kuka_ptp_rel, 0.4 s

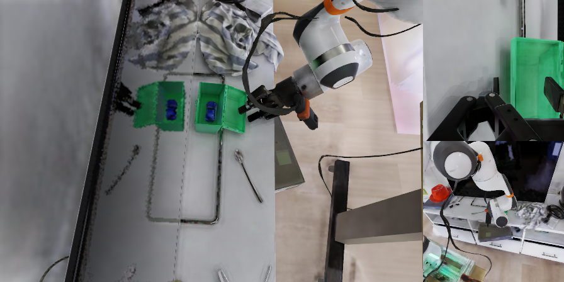R joints -44 53 12 -115 105 137 -64, 560 -180 38, 73 41 -55, 57 8 82, 55. Camera 576 217 828, 8 -34 -94, -97 -23 1

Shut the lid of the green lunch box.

PTP_REL {A1 -0.35, A2 0.12, A3 0.28, A4 0.11, A5 -0.25, A6 0.21, A7 0.00}
